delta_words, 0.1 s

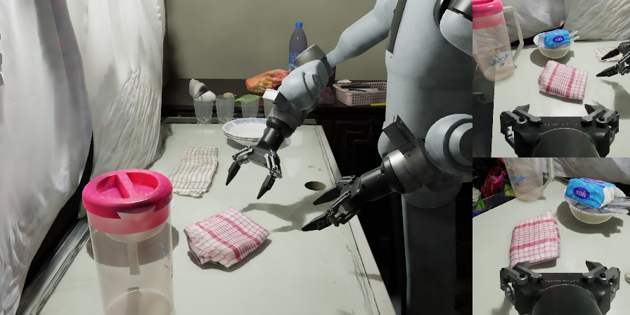R 10 481 964, -51 70 -50, -69 1 72, 102. L 135 430 760, -75 60 29, 35 -1 94, 102. Camera 553, 0 38 93, 100 0 0

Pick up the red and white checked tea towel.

R left 6 down 3 near 24 tipaway 1 ccw 2
